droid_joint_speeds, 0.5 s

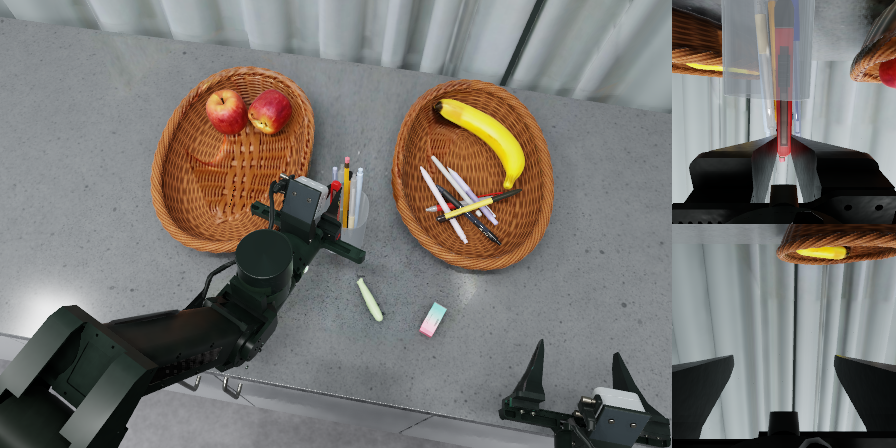R joints 0 3 1 -2 4 1, 245 -256 174, 100 -4 -6, 4 100 0, 84. L joints -25 105 39 56 -5 -3, 439 57 137, 92 -35 -16, 35 94 -6, 12. Camera 93 10 775, 42 5 -90, 14 -99 1

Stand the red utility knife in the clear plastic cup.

[0.00, 0.00, 0.00, 0.00, 0.00, 0.00, 0.00, 0.00, 0.09, -0.03, 0.11, 0.00, 0.00, 1.00]
